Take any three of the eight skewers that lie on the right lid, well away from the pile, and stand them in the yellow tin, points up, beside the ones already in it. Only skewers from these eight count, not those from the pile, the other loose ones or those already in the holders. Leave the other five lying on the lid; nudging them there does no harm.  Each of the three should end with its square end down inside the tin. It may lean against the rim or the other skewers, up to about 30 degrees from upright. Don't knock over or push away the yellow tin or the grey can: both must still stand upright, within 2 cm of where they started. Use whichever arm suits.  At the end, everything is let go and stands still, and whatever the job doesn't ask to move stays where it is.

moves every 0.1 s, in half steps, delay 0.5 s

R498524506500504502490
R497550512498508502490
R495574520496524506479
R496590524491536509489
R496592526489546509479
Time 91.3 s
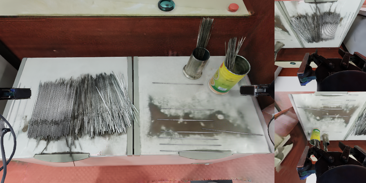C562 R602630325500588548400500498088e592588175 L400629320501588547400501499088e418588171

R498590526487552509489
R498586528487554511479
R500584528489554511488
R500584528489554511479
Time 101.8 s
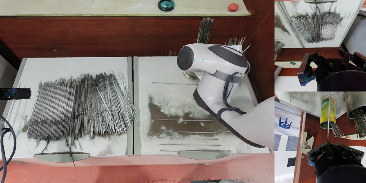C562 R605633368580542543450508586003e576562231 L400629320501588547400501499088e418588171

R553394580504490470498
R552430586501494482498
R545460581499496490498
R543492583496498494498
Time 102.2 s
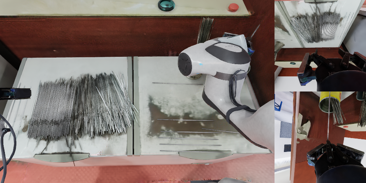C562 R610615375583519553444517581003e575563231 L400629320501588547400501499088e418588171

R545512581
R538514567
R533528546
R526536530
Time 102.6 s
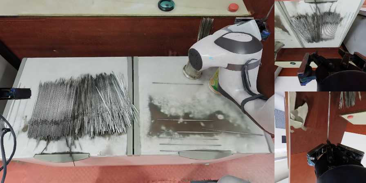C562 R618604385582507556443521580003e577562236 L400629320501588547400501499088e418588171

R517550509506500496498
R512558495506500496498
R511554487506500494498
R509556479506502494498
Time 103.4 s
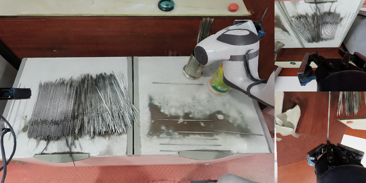C562 R627622396581511557442524578003e586563253 L400629320501588547400501499088e418588171

R501552482506500494498
R501556484506500494498
R503554484507500492498
R503550486507500492498
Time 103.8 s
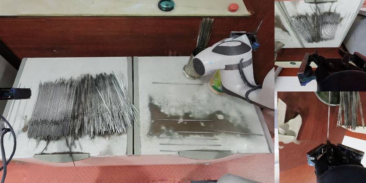C562 R628634393582511557443524578003e588564257 L400629320501588547400501499088e418588171

R501530490507498492498
R501520492506498494498
R501510492506498494498
R503506492509500493498
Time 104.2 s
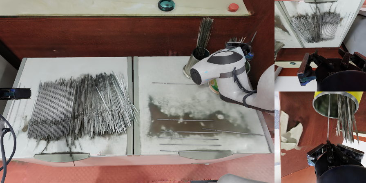C562 R629647391582511556443524579003e591565262 L400629320501588547400501499088e418588171

R503504492509500493498
R500502494507498492498
R500500496506498494498
R500496496506498494498
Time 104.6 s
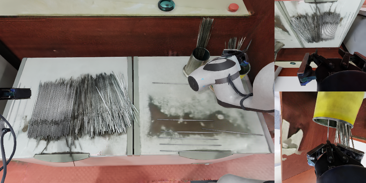C562 R630656389582511556443524578003e593567266 L400629320501588547400501499088e418588171

R500494496508498495498
R498494496508498495498
R498490498508498495498
R496486500508498495498
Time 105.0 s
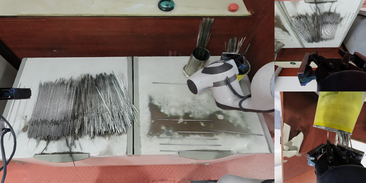C562 R630660388582511556443524579003e594568269 L400629320501588547400501499088e418588171

R496482500508498495498
R496480500508498495498
R498480500508498495498
R498480500508498495498
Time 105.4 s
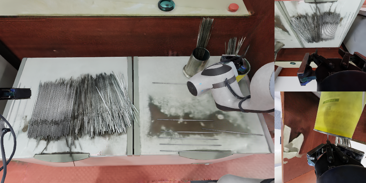C562 R631662387582511556443525579003e595569270 L400629320501588547400501499088e418588171

R496482500506498496498
R496486502
R498488502
R498490500
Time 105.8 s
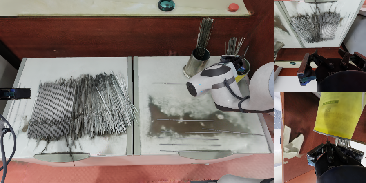C562 R631662387582510556444524579003e595569270 L400629320501588547400501499088e418588171

R500492500
R500492498
R500492498
R500492498
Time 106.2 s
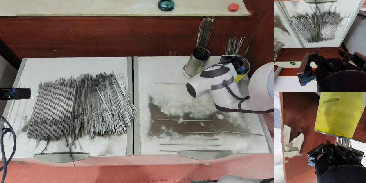C562 R630661388582507557443523579003e595569271 L400629320501588547400501499088e418588171

R500494498
R500496498
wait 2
R500504498
R500504498
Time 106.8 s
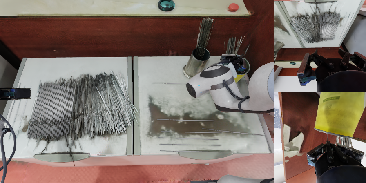C562 R630660388582506557443523579003e595569270 L400629320501588547400501499088e418588171

R500504498
R500504498
R500504498
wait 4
R500498498500500500523
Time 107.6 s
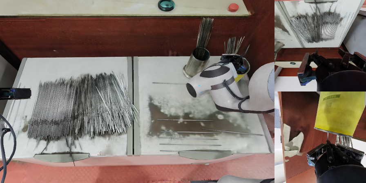C562 R630660388582506557443523579003e594569270 L400629320501588547400501499088e418588171

R498498498500500500523
R481496485500500500523
R466494472500502500511
R445496450497506510500
R432494435497512520500
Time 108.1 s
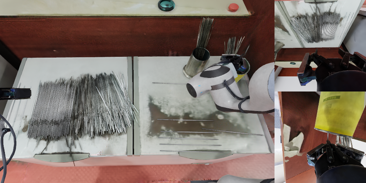C562 R630660388582507557443523579003e594569270 L400629320501588547400501499088e418588171

R436492438497512520500
R440492436494514528500
R448502432492516534500
R453512429489520539500
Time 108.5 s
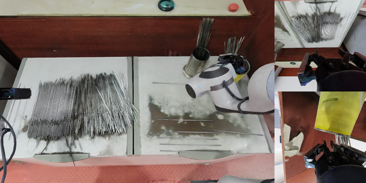C562 R627661385582508557443523579025e592568267 L400629320501588547400501499088e418588171

R455516427489520541500
R457526427489520541500
R461534427489520543500
R465542428489522543500
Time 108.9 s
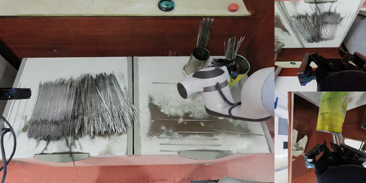C562 R617661376583522551445515582025e587565260 L400629320501588547400501499088e418588171

R471548430487522543500
R474554434487520543500
R476558436487520545500
R478562438487520545500
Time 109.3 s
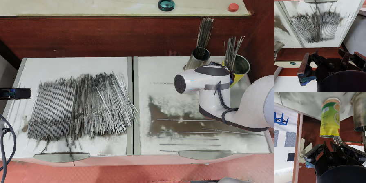C562 R610665366580544541452506588025e582563250 L400629320501588547400501499088e418588171

R478564438487520545500
R476566440487520545500
R476568442487520545500
R476570444487518545500
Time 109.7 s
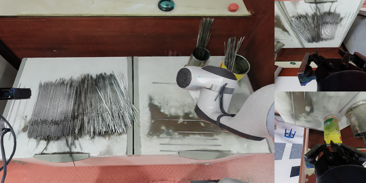C562 R605674357571564530462499592025e581562244 L400629320501588547400501499088e418588171

R476572444487518545500
R478574444487518545500
R477576446487518547500
R477578448487518547500
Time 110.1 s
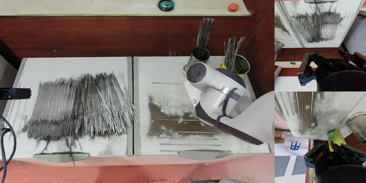C562 R601684348555581519474495596025e581562241 L400629320501588547400501499088e418588171

R475582448487518547500
R475590452485518547500
R475592456485514543500
R478584464486510535500
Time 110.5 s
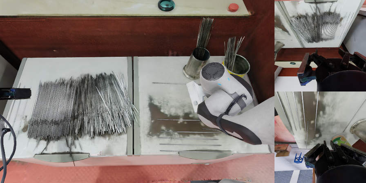C562 R597694341535593511486493599025e583561241 L400629320501588547400501499088e418588171

R482578475488506525500
R483570481489502517500
R483562485491500511500
R483556485491500509500
